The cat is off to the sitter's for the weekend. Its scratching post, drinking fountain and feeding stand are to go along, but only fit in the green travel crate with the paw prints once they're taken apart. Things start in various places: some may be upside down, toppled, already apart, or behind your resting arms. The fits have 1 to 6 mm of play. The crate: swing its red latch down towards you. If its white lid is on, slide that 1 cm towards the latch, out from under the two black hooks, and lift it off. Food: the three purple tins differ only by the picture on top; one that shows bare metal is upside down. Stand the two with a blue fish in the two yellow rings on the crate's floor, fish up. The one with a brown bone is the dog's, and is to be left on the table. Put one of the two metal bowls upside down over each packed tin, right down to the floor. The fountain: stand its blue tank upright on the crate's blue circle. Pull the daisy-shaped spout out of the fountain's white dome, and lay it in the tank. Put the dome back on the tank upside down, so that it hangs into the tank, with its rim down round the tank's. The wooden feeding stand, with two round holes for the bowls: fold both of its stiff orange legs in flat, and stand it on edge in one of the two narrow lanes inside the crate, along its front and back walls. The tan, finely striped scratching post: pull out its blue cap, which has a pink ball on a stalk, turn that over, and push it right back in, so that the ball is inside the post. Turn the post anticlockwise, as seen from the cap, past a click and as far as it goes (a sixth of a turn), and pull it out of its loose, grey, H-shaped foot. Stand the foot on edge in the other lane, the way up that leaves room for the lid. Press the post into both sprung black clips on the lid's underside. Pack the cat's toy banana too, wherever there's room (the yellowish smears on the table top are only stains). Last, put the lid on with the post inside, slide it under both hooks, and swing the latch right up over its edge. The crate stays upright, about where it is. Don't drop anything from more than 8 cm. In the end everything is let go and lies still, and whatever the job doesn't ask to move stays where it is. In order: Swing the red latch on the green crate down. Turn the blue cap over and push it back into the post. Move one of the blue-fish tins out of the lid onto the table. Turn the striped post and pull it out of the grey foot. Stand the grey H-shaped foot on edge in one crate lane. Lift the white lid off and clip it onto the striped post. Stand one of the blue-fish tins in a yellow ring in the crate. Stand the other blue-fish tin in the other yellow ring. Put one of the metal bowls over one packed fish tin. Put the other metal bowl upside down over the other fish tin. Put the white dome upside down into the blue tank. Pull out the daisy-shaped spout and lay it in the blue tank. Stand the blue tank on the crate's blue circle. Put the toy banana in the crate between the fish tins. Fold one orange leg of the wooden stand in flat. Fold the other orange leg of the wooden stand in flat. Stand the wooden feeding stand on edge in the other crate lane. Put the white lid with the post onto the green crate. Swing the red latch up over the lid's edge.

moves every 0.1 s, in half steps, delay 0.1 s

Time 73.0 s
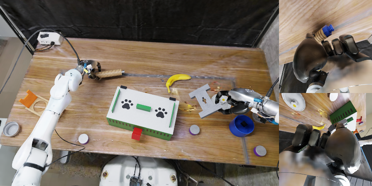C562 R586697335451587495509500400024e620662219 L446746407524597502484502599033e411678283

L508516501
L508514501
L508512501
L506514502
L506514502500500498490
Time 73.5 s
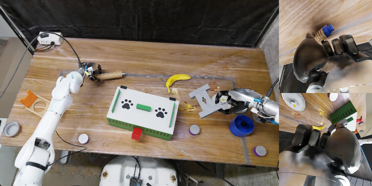C562 R586697335451587495509500400024e620662219 L446750407524597502484502599033e412679283

L506508502
L506502502
L508496503
L508496503
L508498503
L508498501
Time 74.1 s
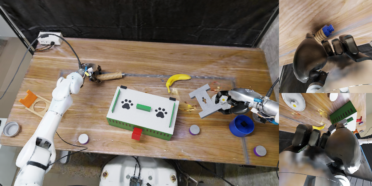C562 R586697335451587495509500400024e620662219 L446752407525597502484502599033e413679284

L506498502
L504498502
hold
hold
hold
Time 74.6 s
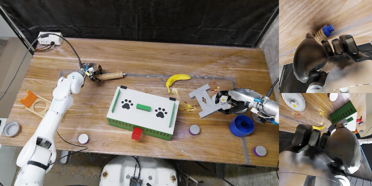C562 R586697335451587495509500400024e620662219 L447751408525597502484502599032e414679284

hold
L504504498
L508508497
L508510497
L504514498
L498518498
L498516498
L498512498
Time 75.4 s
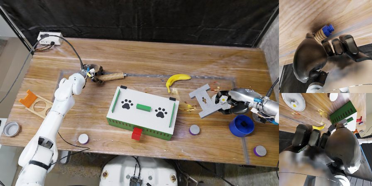C562 R586697335451587495509500400024e620662219 L448754407525597502484502599032e415679284

L498514498
L498516498
L500500500500500500490
L500500500
hold
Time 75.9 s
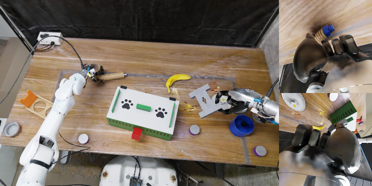C562 R586697335451587495509500400024e620662219 L449754408526597503484501599032e415679285

L496504498
L496504498
L498504498
L498502498500500500528
L498502498500500500528
L498502500500500500523
